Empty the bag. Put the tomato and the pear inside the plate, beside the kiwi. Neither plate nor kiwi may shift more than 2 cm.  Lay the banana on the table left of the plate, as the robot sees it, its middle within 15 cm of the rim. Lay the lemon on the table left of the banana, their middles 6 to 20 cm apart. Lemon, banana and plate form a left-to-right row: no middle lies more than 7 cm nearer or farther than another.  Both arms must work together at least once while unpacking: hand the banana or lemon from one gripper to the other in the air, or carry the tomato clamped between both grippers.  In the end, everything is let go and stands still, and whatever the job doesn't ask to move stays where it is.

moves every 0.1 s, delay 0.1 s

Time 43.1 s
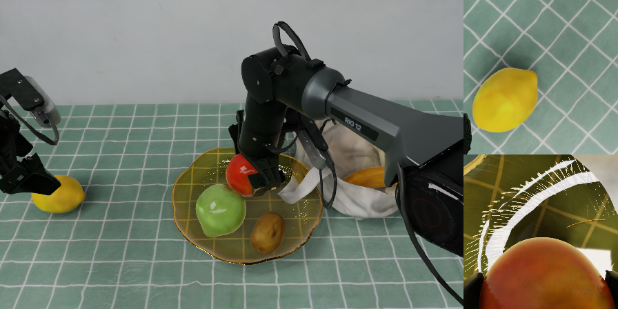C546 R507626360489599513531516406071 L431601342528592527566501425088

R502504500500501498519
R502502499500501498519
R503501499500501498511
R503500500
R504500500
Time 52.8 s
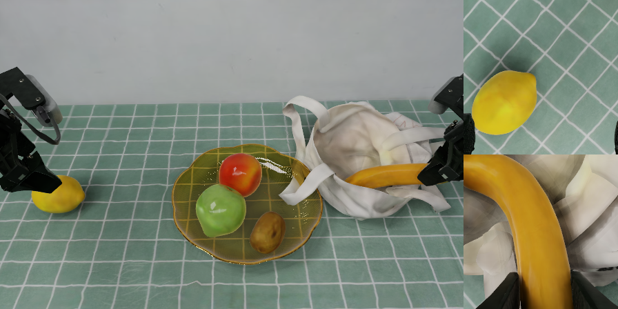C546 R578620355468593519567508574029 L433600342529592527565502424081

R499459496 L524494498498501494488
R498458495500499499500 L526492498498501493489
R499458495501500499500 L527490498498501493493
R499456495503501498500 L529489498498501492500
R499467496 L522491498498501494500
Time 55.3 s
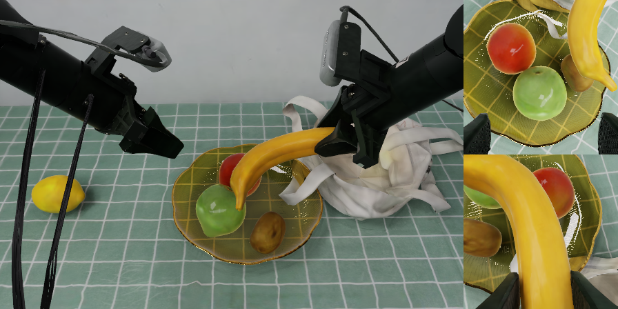C546 R528592346449582526520481596029 L479586341563576516552474419063

R481503497504495501500 L509499499497500498500
R484503497503496501500 L508499499497500498500
R486503497502497501500 L507500499497500498500
R489503498502497500500 L506500499498501498500
R489503498502497500500 L506500499498501498500
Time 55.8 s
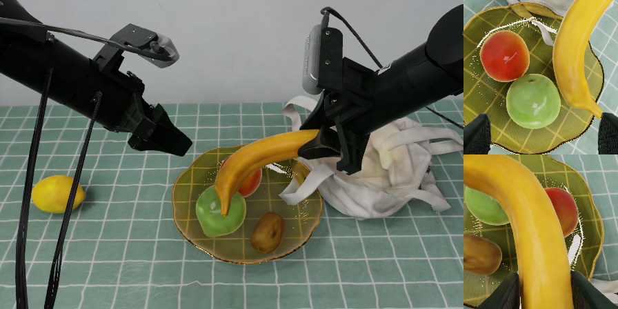C546 R523593346447580528515476596029 L481586341564575515552472419063

R489504498502497500500 L506500499498501498500
R488504497501497500500 L506500499
R490504497 L505501499
R493504498 L503501499
R496504499 L502501499
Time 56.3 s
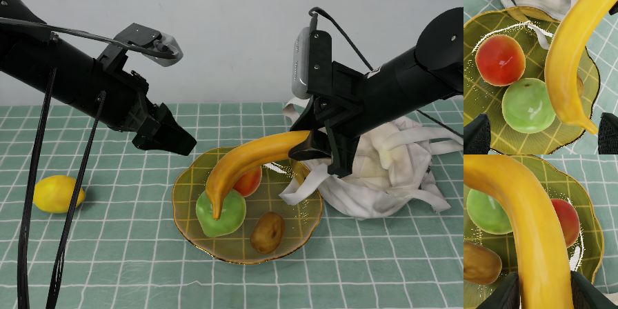C546 R520593345446579529512473596029 L483585341565574515551471419063

R497504499 L502501499
R497504499 L502501499
R497504500 L502501499
R497504499 L502501499
R497504499 L502501499
R497504499
R497504499
R497504499
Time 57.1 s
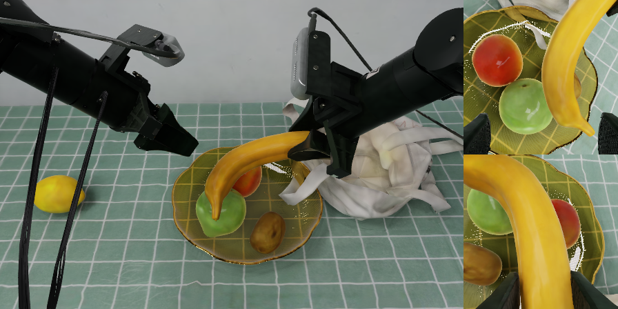C546 R519593345446579529512473596029 L483586341566574513550470419063

R497503499
R498502499
hold
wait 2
L507506500
L513511499
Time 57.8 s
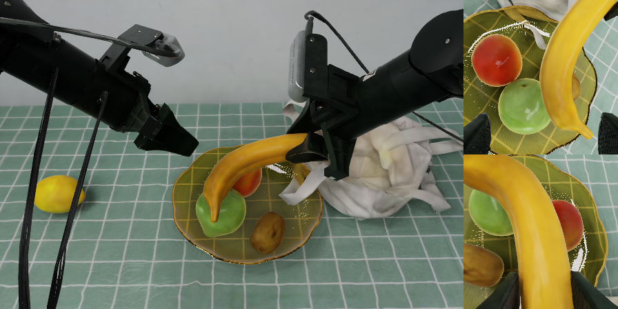C546 R519594345446579528511474596029 L483586341566574513550470419063

L522519500
L524525501
L522526502
L515520502
L511517503
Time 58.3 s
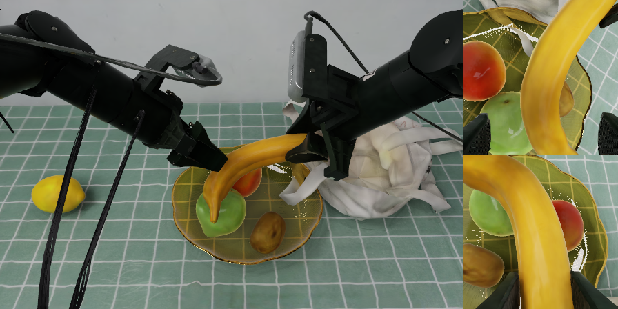C546 R519594345446579528511474596029 L493592340567574511549468419063

L509515503
L508514503
L506513502
L505512502
L503510501
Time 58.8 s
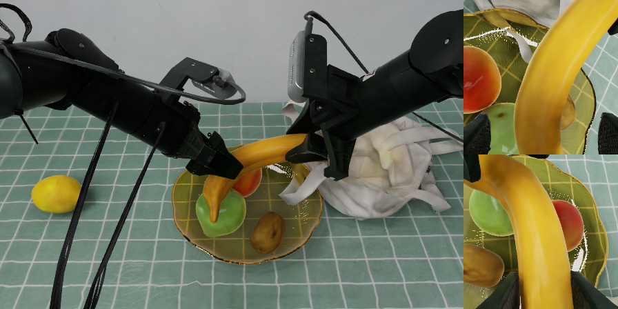C546 R519594345446579528511474596029 L497596341567574512550468419063

L503510501
L503510502
L503510502
L502508501501500501494
L500506501501500501494
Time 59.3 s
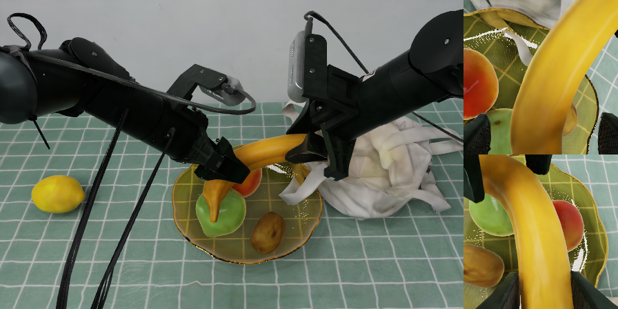C546 R519594345446579528511474596029 L499599341567574512550468419063

L498504501501500501488
L498504501501499501488
L498503501501499501488
L498503501501500501488
L498503501501500501488
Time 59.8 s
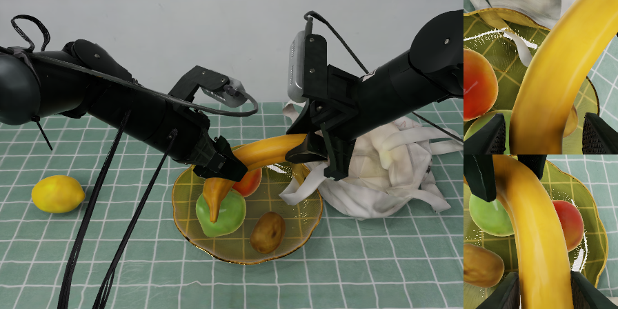C546 R519594345446579528511474596029 L500600341566574512550468420042

L498503500501500501488
L499502499501500501488
L499502499501500501488
L499502499500500501488
L499502499500500500488
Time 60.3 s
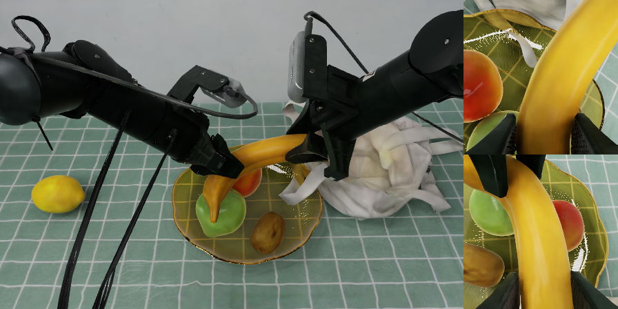C546 R519594345446579528511474596029 L499600342566574513550469419032

L499502499500500500494
L499502499500500501494
L499502498500500500494
L499502499500499500504
L499502499
L499502499
L499502499
L499502499
L499502499
L499502498
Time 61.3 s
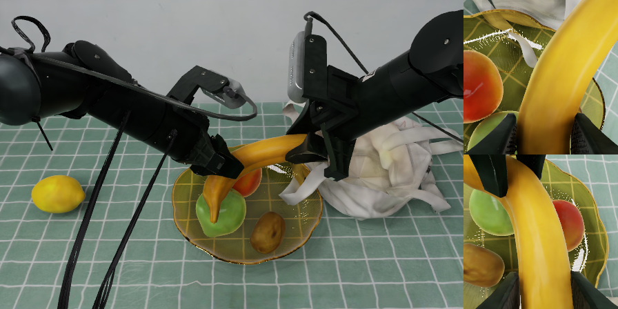C546 R519594345446579528511474596029 L499600342566574513550470419031

L499501499
R500498501
R500498501
R500498501
R500498501
R500498502
R500498502
R500498501
R500498501
R500498502
R501498502
R501498502
R500498501
R500498501
hold
R500498501
R500498501
R500498501501500501531
R500498501501500501531
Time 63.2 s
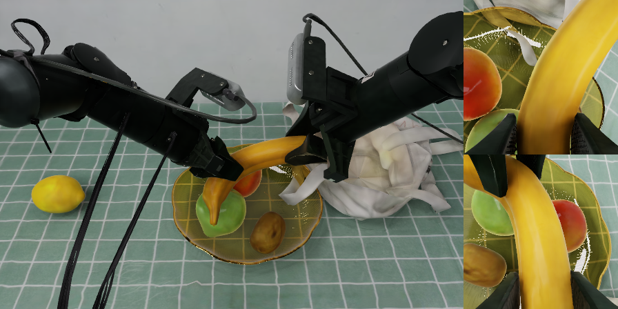C546 R518594344446579527511474596035 L499601341566574513550469419031

R500499500501500500519
L500500500502502501500
L500500500502502501500
R501501498
R501500498
